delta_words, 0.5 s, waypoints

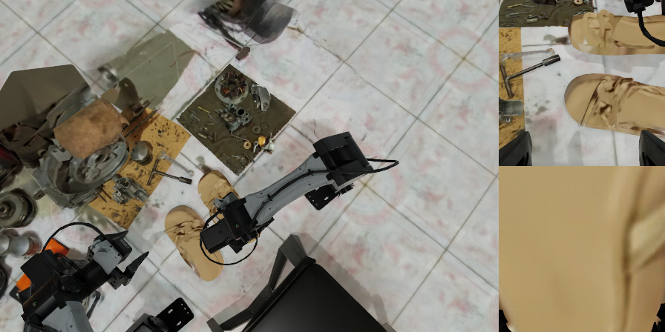R -1 969 86, 7 100 0, 75 -5 66, 85. L -278 849 37, 54 58 60, 73 2 -68, 70. Camera 1036, 0 96 27, 100 0 0

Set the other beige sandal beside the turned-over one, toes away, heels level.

R left 6 down 24 near 9 tipaway 1 cw 2 tipleft 3 close 14 L right 0 tipaway 0 close 1
